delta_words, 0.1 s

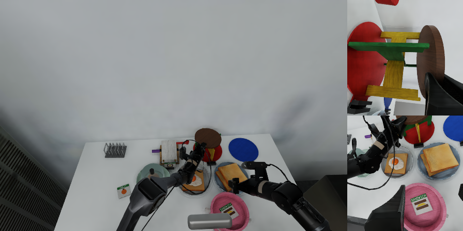R 249 710 323, -26 81 53, 96 25 10, 86. L 141 828 587, 50 11 86, 5 -99 10, 11. Camera 959, -2 71 70, 100 2 0

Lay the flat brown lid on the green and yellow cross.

R right 0 open 1 L right 1 up 2 near 2 tipaway 0 close 11
